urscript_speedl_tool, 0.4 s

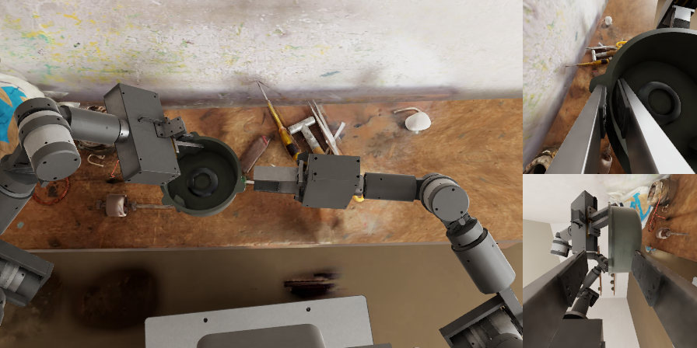R 0 909 308, -100 0 6, 0 100 -2, 47. L -123 918 378, 61 77 18, 30 -1 -95, 9. Camera 1195, 0 94 33, 100 0 0

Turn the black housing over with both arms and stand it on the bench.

speedl(in_tool([-0.001, -0.005, -0.006, 0.01, -0.01, 0.01]), a=5) # right
rq_move(172) # right
speedl(in_tool([0.000, 0.000, 0.000, 0.00, 0.00, 0.00]), a=5) # left
rq_move(255) # left
